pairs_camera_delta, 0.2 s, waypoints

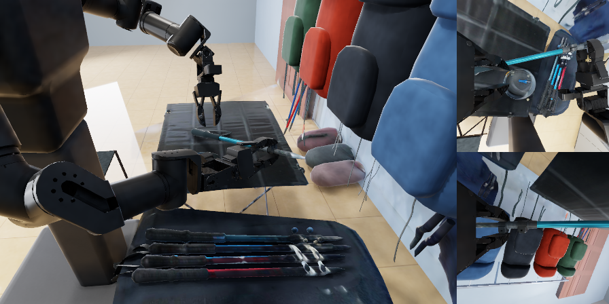R 130 -10 786, 83 -31 47, -18 -94 -30, 29. L -68 -104 985, 7 99 10, -95 10 -30, 34. Camera 627, 0 -83 -56

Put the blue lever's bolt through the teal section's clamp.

R: position x=+23 y=+12 z=-21 rotation rx=-0.6 ry=-1.0 rz=-0.4 grip=-29 | L: position x=-3 y=+23 z=-9 rotation rx=+6.2 ry=+2.0 rz=+1.4 grip=-1
